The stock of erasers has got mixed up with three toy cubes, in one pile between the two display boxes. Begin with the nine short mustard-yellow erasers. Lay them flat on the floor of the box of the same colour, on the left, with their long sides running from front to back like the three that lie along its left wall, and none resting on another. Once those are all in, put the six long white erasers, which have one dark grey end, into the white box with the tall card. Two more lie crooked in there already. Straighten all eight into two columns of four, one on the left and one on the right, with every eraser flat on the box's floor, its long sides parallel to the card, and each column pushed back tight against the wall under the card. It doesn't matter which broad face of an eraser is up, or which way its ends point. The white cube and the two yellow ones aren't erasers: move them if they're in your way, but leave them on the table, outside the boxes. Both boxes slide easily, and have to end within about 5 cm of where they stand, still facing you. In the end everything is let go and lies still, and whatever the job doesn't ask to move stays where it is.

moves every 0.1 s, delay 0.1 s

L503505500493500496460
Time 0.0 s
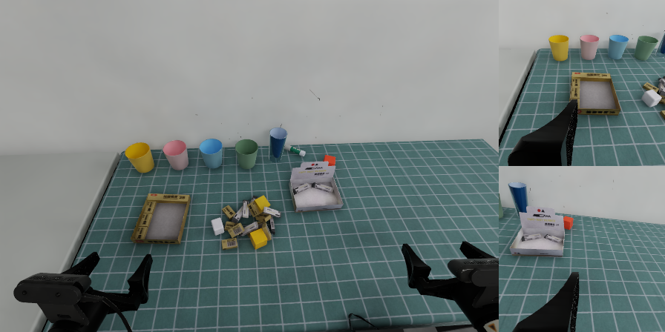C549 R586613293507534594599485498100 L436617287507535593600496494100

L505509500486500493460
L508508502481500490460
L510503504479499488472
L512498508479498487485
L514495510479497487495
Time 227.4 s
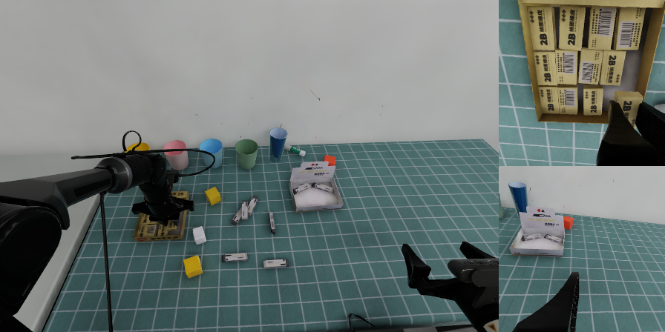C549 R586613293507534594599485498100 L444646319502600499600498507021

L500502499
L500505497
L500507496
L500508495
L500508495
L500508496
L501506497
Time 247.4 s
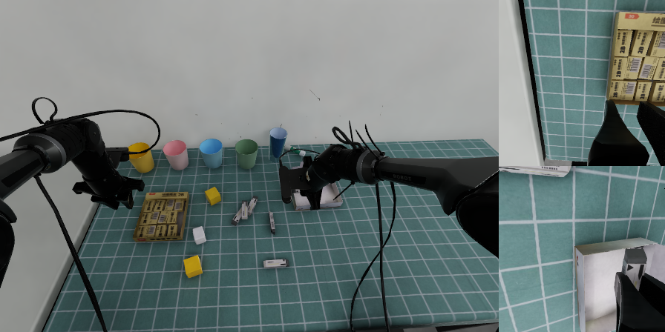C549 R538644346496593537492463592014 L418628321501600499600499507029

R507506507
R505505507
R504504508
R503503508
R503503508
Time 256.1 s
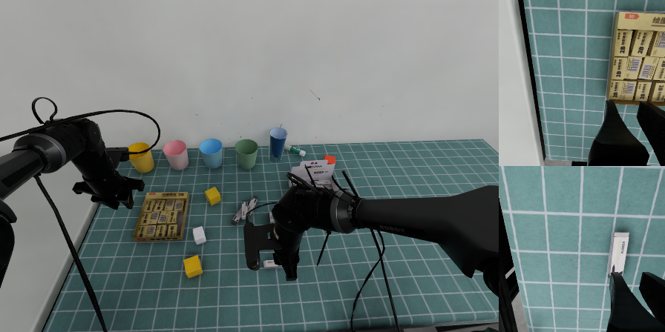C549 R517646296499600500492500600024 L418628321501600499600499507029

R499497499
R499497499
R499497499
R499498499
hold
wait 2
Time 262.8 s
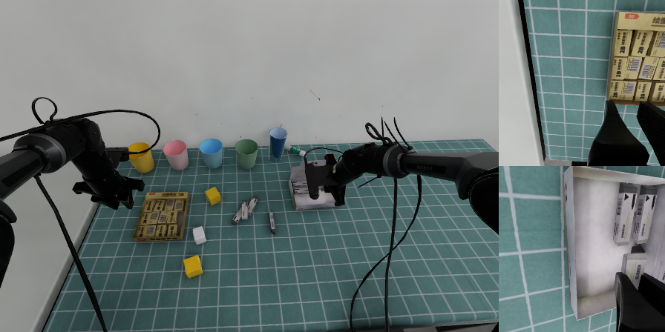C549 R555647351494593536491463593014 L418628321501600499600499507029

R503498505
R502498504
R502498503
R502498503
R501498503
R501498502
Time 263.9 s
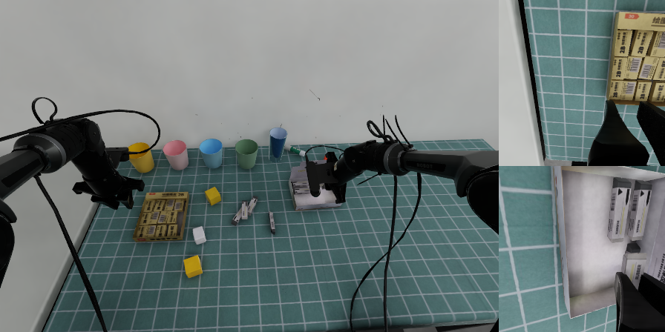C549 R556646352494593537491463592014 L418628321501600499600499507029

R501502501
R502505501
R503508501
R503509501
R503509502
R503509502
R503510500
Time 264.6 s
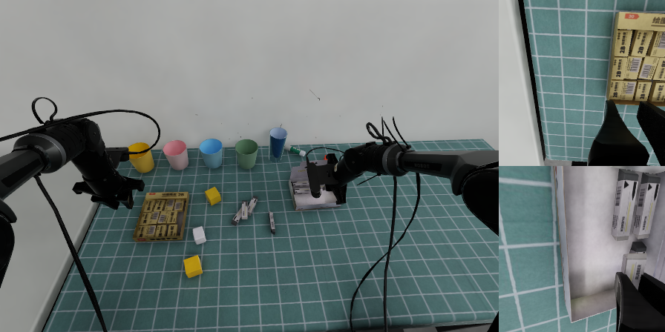C549 R557649353494593536491463593014 L418628321501600499600499507029

R503511499
R503509499501499500500
R502509499
R501510499
R500511499
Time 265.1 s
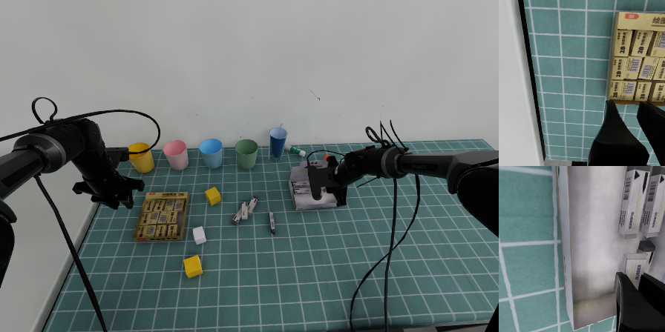C549 R558652353494593537490463592014 L418628321501600499600499507029

R500511499
R500507499
R500504499
R500503499
R500503499
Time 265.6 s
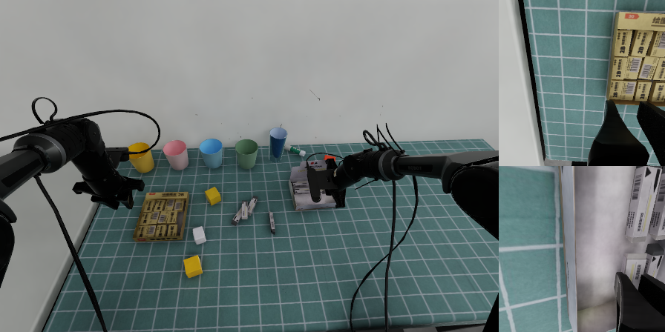C549 R558654353494593536490463592014 L418628321501600499600499507029

R500503499
R500502499
hold
hold
hold
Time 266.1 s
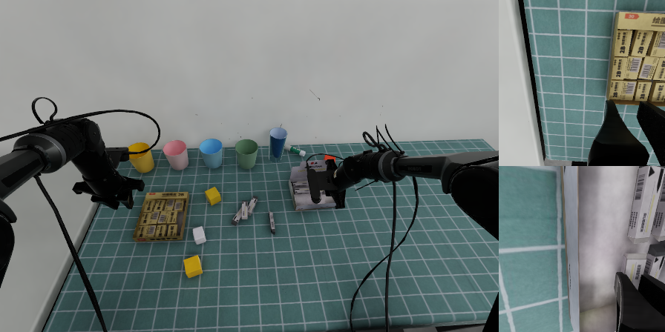C549 R558654353494593537490463592014 L418628321501600499600499507029

hold
R500500500500500500514
R500500500500500500510
R500499499500501500505
hold
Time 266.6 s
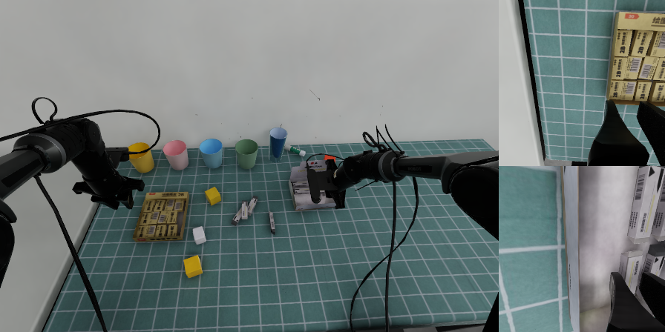C549 R558655353494593537490462592024 L418628321501600499600499507029

R500498505506501501500
R499497511512500501500
R499496510511500501500
R498495507507500501500
R499486498
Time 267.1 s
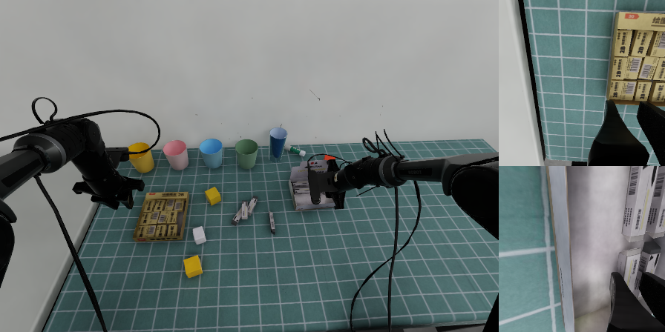C549 R558655355493589545492455589024 L418628321501600499600499507029

R499476492
R496472490500502501500
R493474489498504501500
R485484489496511503500
R480490489495517506500
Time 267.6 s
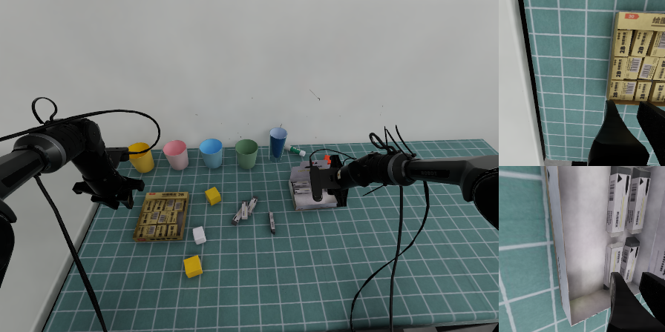C549 R557648353494589546495454589024 L418628321501600499600499507029

R475491492495521507500
R474491494495521507500
R474492495495522507500
R475495494494522507500
R475497493493522506500
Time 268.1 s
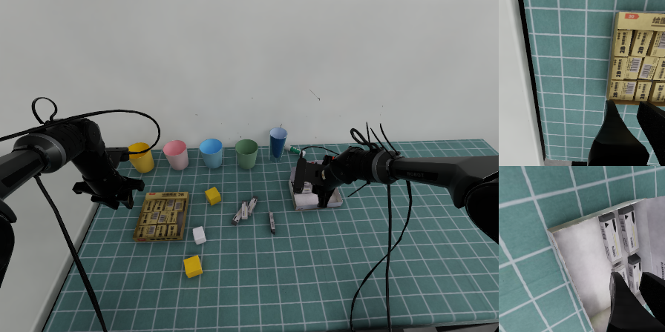C549 R547645349497591541524461589024 L418628321501600499600499507029

R475497492493522506500
R474497492493522507500
R474497492493522507500
R473498491493522507500
R473497491493523507500
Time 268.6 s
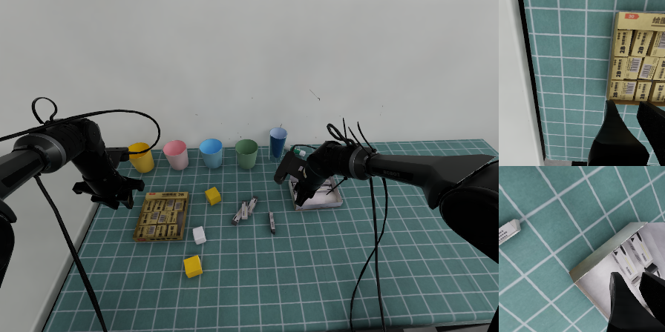C549 R536645346500594534552471580024 L418628321501600499600499507029

R473497490493523507500
R473497491493523507500
R473497491493522507500
R473497490493522507500
R473497490493522507500
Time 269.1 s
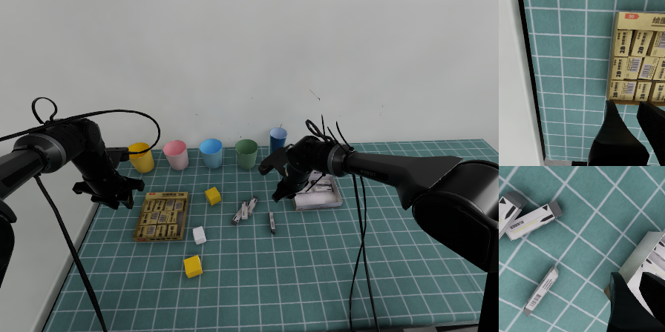C549 R525644343500597526577483562024 L418628321501600499600499507029

R473496490493522508500
R472496490493522508500
R473496490492522507500
R472496489492522507500
R473496489492522507500
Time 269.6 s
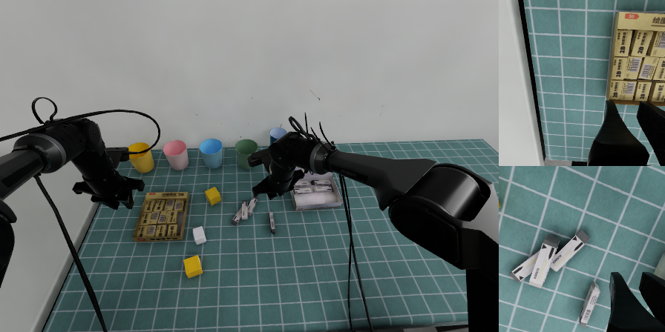C549 R514644341497598519593496537024 L418628321501600499600499507029

R473496489492521507500
R473496489493521507500
R473496489494516505500
R474496490496511503500
R477496490497507502500
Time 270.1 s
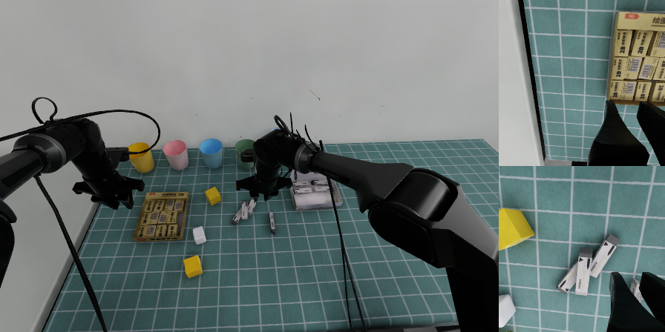C549 R503643338493599513599506510024 L418628321501600499600499507029

R482496491497505501500
R485497493497503501500
R488497494498503501500
R490497494
R490496494498502500500
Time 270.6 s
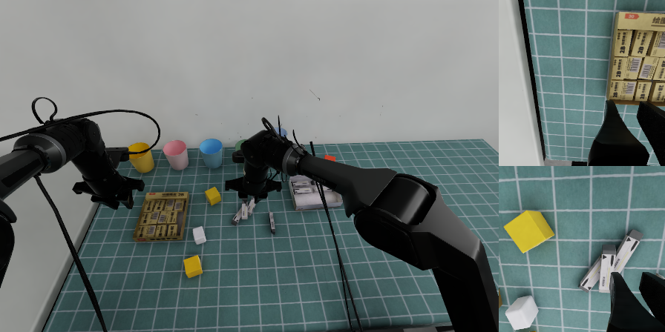C549 R496643336492599511600508504024 L418628321501600499600499507029

R490496494498502500500
R490496495
R494497495
R496497496
R498497496
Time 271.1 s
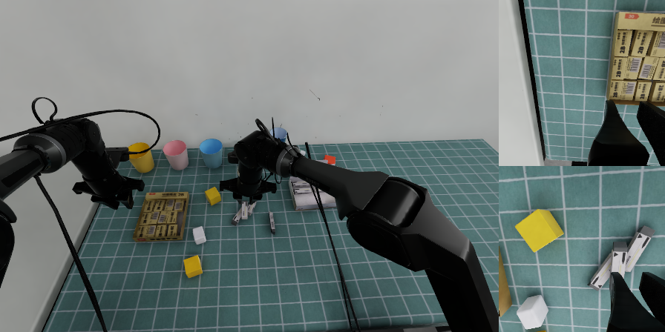C549 R493643335492599511600508502024 L418628321501600499600499507029

R498497497
R499497497
R499497497
R499497497
R499498498
R499499499
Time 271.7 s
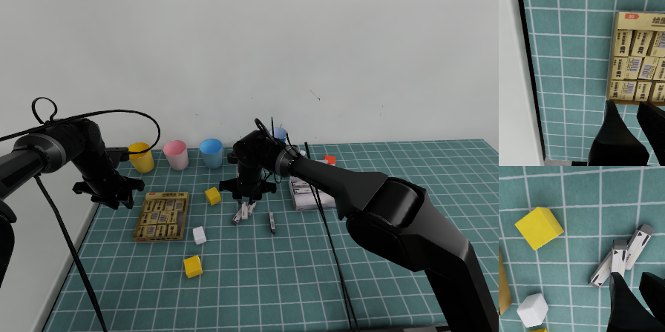C549 R493643335492599510600508502024 L418628321501600499600499507029

hold
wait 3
R499508500504501497507
R499514499507502494507
R499519498509502492500
R500519500509501493500
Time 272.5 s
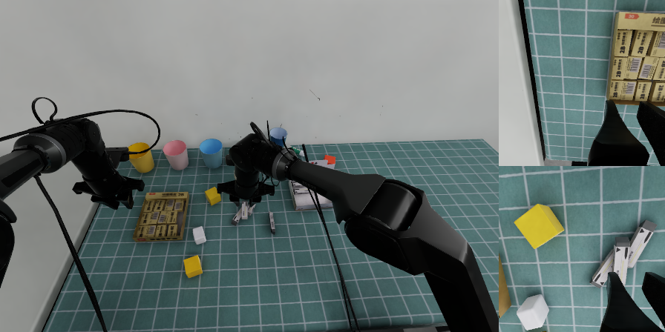C549 R492644333495599513600505500029 L418628321501600499600499507029

R501517503506500495500
R502514505504500497500
R502513505503500498500
R502512505
R501512504
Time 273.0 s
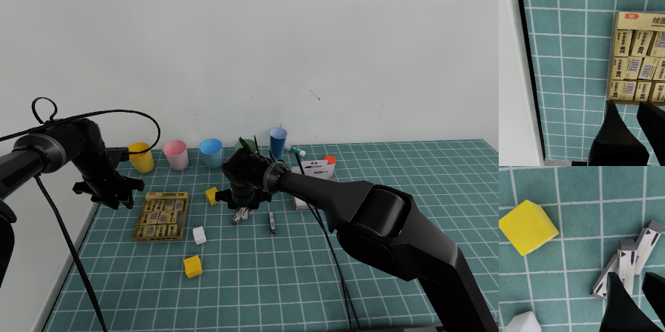C549 R492649333501598519600499499030 L418628321501600499600499507029

R501513504
R502510503
R502507503
R502505503
R502504503
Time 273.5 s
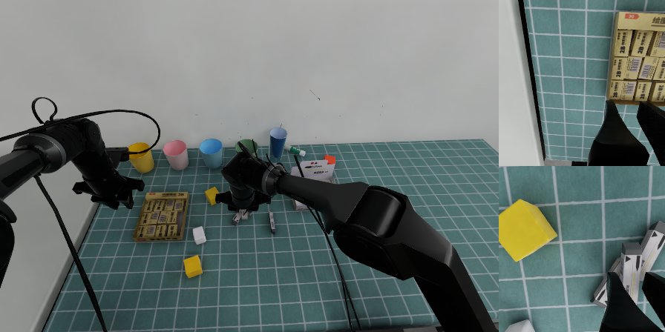C549 R492652334501598519600499499030 L418628321501600499600499507029

R502504503
R502504503
R502504502
R502502501
hold
hold
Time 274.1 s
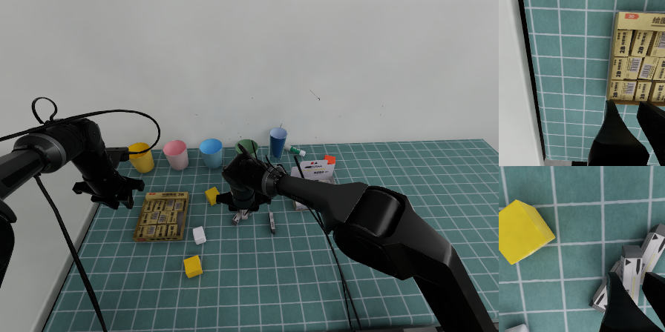C549 R492653334501598520600499500030 L418628321501600499600499507029

hold
hold
R500500500501500500479
R499500500501500500479
R500499500500500500489
R499499500500500500494
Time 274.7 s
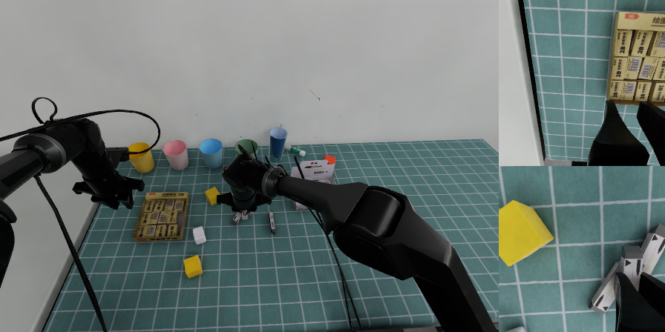C549 R493653334502598521600498500015 L418628321501600499600499507029

R499499500500499500495
R499499500500500500495
R502490499501497499490
R505482499501495499490
R510480500502487498504
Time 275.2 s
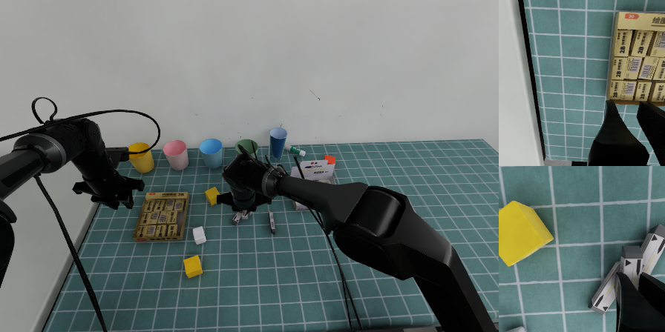C549 R493652334502598521600498500014 L418628321501600499600499507029

R513482502504482497500
R516486503505478496500
R517489506506477496500
R517489508506477496500
R517489509506477496500
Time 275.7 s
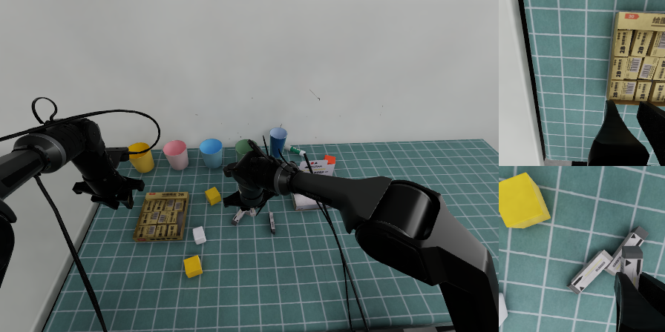C549 R498647334500597525597493525014 L418628321501600499600499507029

R517490509506477496500
R517491508506476497500
R517492508506476497500
R517493508506476497500
R517494508506477497500
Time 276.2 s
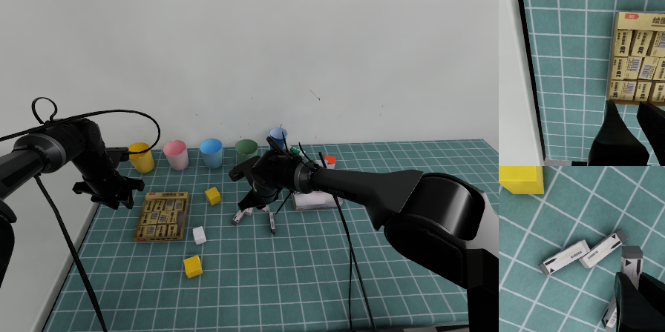C549 R506645336496595530583487554014 L418628321501600499600499507029

R518495508506477497500
R518496508506476497500
R518496508506476497500
R517496508506477497500
R516496507506477497500
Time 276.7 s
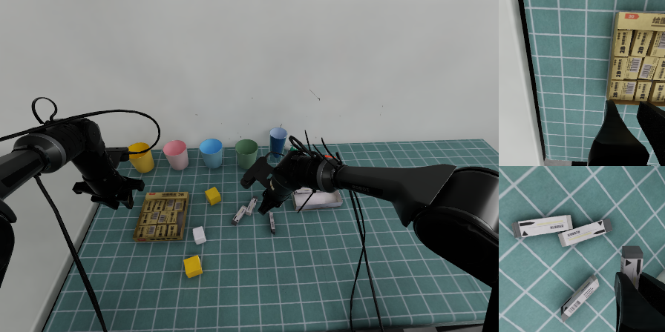C549 R514645338491594533560478577014 L418628321501600499600499507029

R516496506506477498500
R516496506506477498500
R516496506505478498500
R516496507505478498500
R516496507506478498500
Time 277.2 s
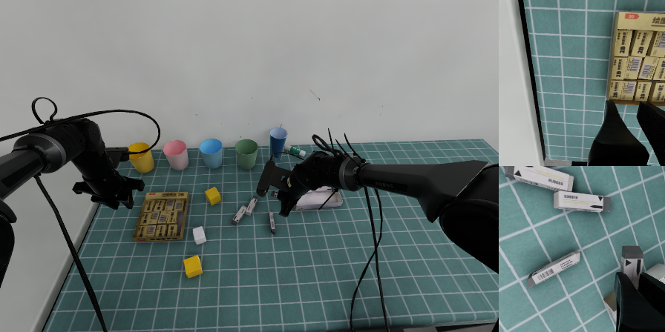C549 R523645340484592534529471591014 L418628321501600499600499507029

R516496506506477498500
R516497506506477498500
R516497507506477497500
R520498508505484498500
R522498508504490500500
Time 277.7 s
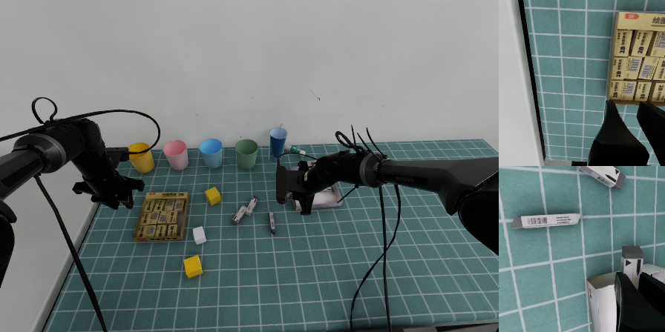C549 R530645343477591533497465594014 L418628321501600499600499507029

R522498508503495501500
R519498507502497501500
R515498506502498501500
R512498505
R510498504502499501500
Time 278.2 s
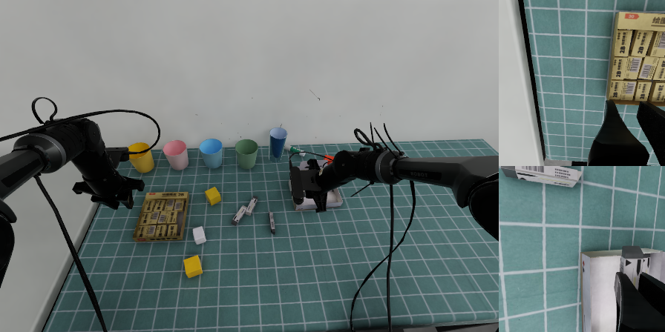C549 R538646345475591533492464593014 L418628321501600499600499507029

R509498504
R509497504
R506497503501500501500
R505497503
R505497503
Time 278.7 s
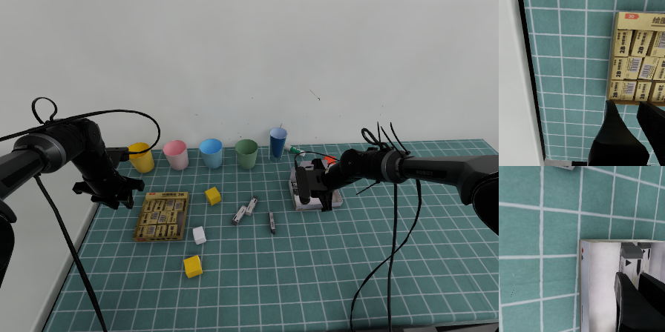C549 R541646346474591533490464593014 L418628321501600499600499507029

R504497502
R503498501
R501498501
R501498500
R501498500
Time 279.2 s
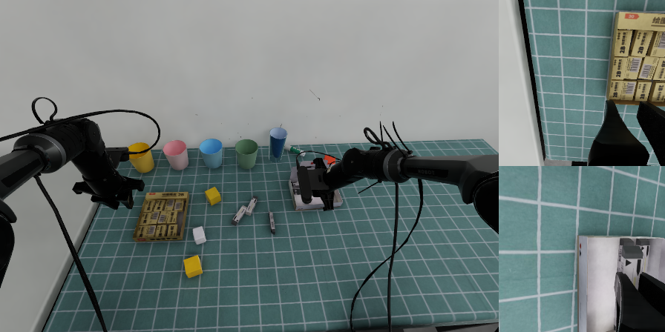C549 R542646346474591533490463592014 L418628321501600499600499507029

R501498500
R500498500
R500498500
hold
hold
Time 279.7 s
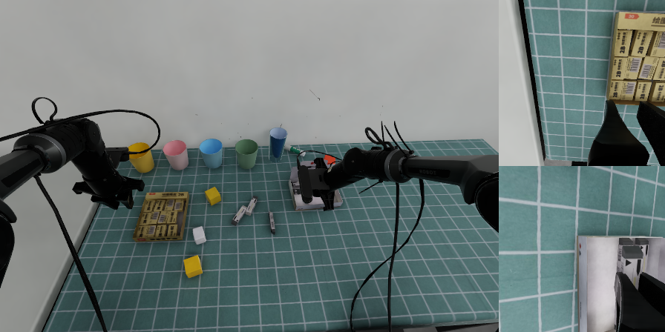C549 R542646346473590534491463592014 L418628321501600499600499507029

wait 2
R499503500
R498506500
R498508501
R497510500
R496513499
R496514499
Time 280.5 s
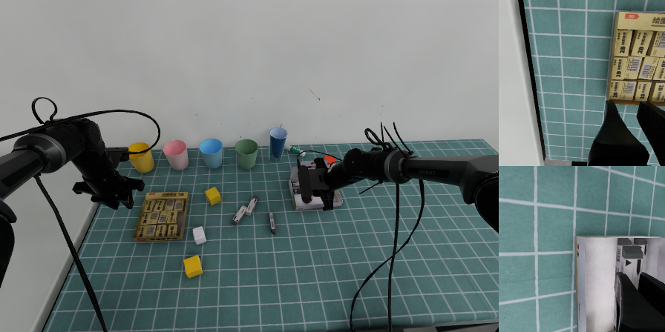C549 R542647347473590535492462592014 L418628321501600499600499507029

R496515499
R495514499500500499500
R496514498
R497514498
R498515499
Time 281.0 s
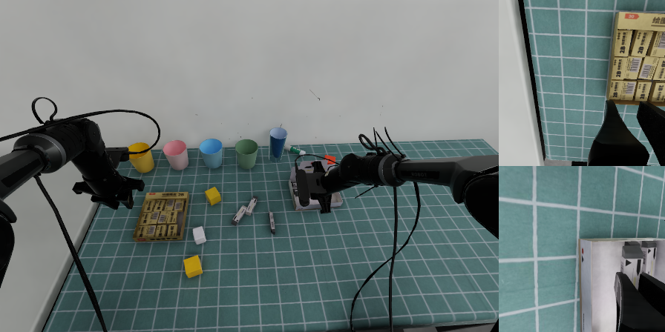C549 R541650347474590535492461592014 L418628321501600499600499507029

R498514499
R498511499
R498508498
R498506498
R498506498
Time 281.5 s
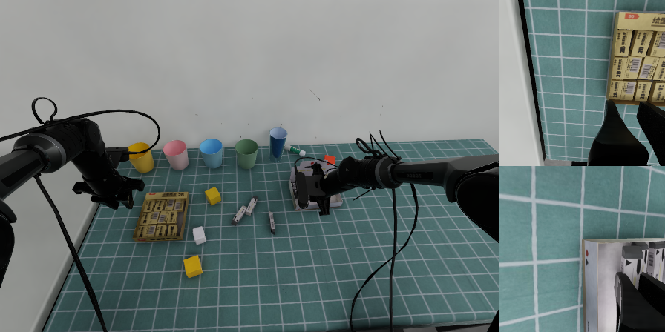C549 R541652347474590536493461592014 L418628321501600499600499507029

R498505498
R498506498
R498505498
R499503499
hold
hold
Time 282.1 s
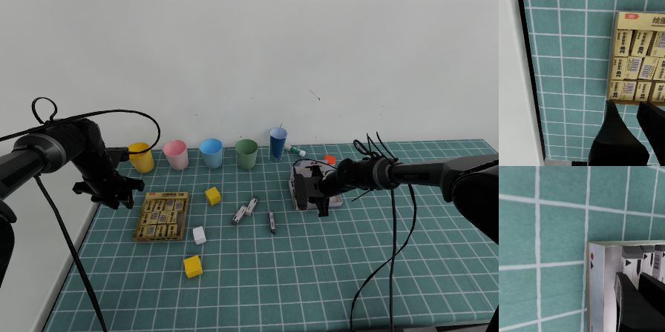C549 R541654346474590535492462592014 L418628321501600499600499507029

hold
R500499500500500500514
R500499500500500500510
R499500500500503493505
R499500500500506486500
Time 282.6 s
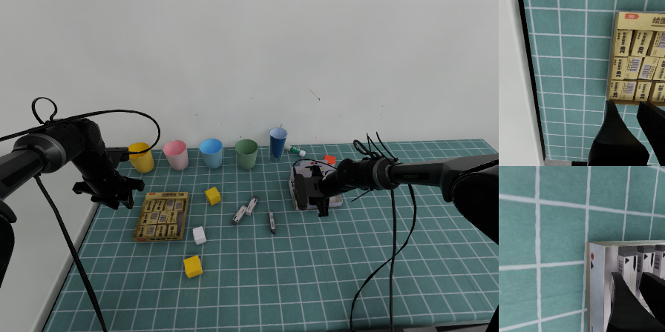C549 R541654346475590535492462592024 L418628321501600499600499507029

R499500501501508484500
R501499502502507485500
R503498507503505490500
R503498511504503495500
R502497515505502498500
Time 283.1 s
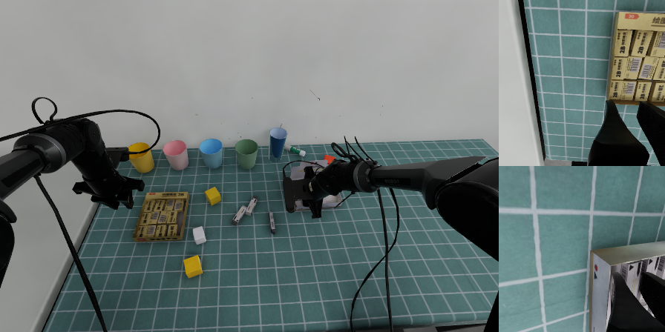C549 R540654346492592538492462592024 L418628321501600499600499507029

R501497516506501499500
R500496518507501500500
R499495520507501501500
R498495517506500501500
R499495514505500501500
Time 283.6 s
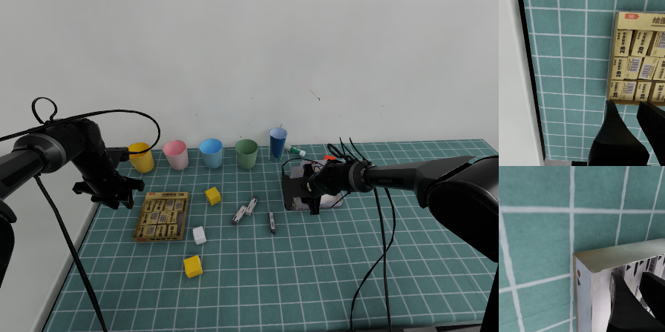C549 R540655350494590543492457590024 L418628321501600499600499507029

R500495511504500501500
R501495509
R501485503
R502475497
R499470494501498499500
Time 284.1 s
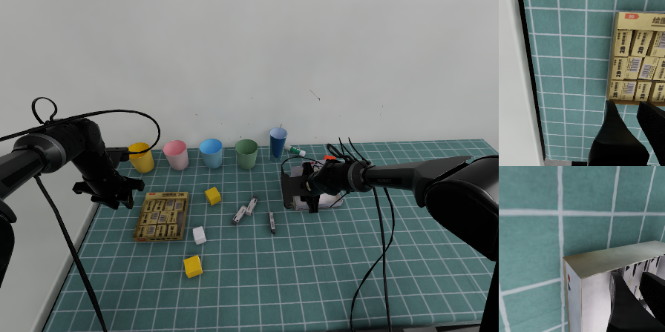C549 R539654352493589546492454588024 L418628321501600499600499507029

R496472491499495497500
R491481491497489493500
R485486492496484492500
R481487494496481491500
R480488495496480491500
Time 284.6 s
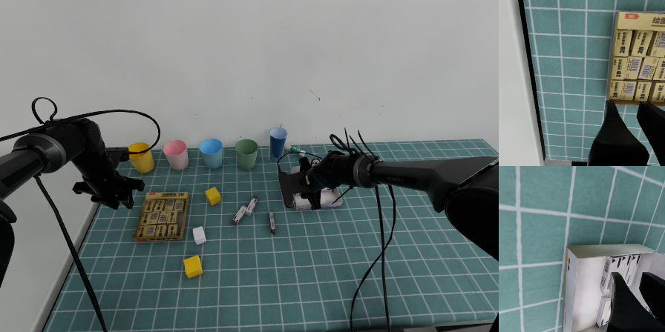C549 R536646349493590542478457588024 L418628321501600499600499507029

R480491494495480490500
R480494493495480490500
R480497492494480489500
R481498492494480489500
R481498493494480489500
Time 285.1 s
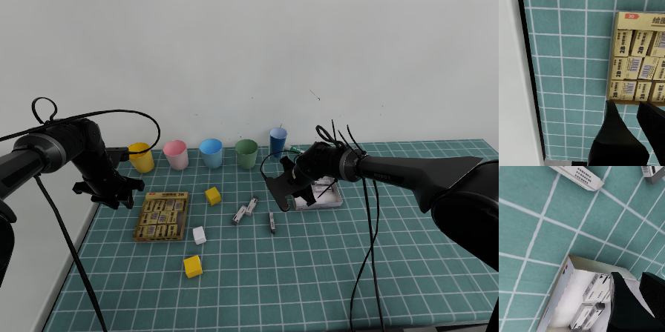C549 R528643347493593535448467579024 L418628321501600499600499507029

R481498493495480490500
R481498492495480490500
R481498492494480490500
R481499492494480489500
R482499492494480489500
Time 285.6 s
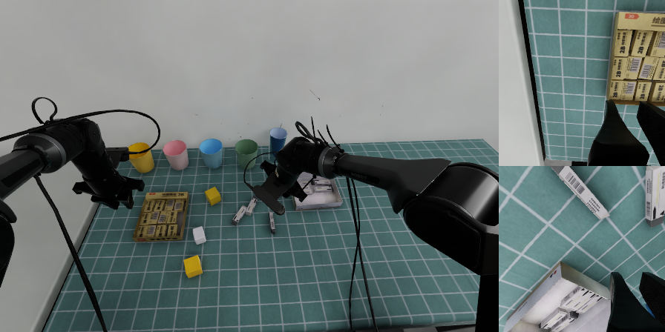C549 R519643345497596528424479562024 L418628321501600499600499507029

R482499492494480489500
R482499492494480489500
R479500491496486492500
R479501491497492495500
R480501491498496497500
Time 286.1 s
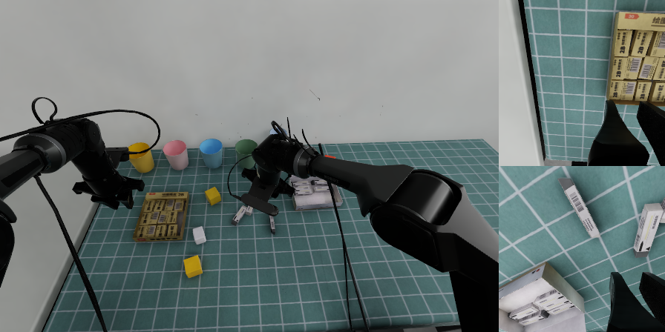C549 R510644342502598521409493541024 L418628321501600499600499507029

R484500493
R488499495
R491498496
R493498497
R494498497499500499500
